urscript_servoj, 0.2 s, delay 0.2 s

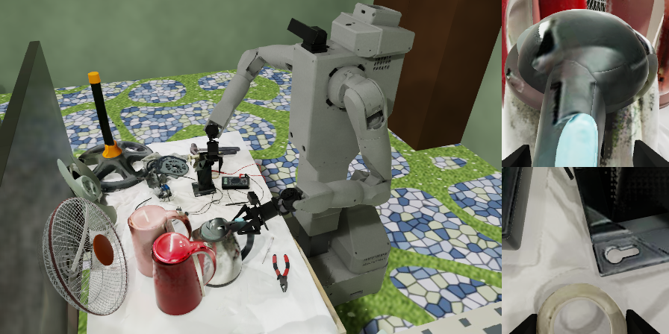R joints -43 -73 86 99 -38 1 32, 439 -275 17, 17 68 -71, 97 -25 0, 47. L joints -20 3 12 -125 4 34 10, 502 309 193, 95 0 -32, 0 -100 1, 55. Camera 793 1271 1131, -27 -78 -56, -94 33 0
servoj([-0.7460, -1.2722, 1.4983, 1.7204, -0.6698, 0.0119, 0.5577]) # right
rq_move(121) # right
servoj([-0.3532, 0.0495, 0.2047, -2.1878, 0.0756, 0.5953, 0.1683]) # left
rq_move(99) # left

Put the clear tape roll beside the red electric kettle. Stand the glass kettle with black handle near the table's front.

servoj([-0.7445, -1.2705, 1.4983, 1.7199, -0.6696, 0.0196, 0.5561]) # right
rq_move(248) # right
servoj([-0.3516, 0.0640, 0.1974, -2.1894, 0.0905, 0.5970, 0.1445]) # left
rq_move(255) # left
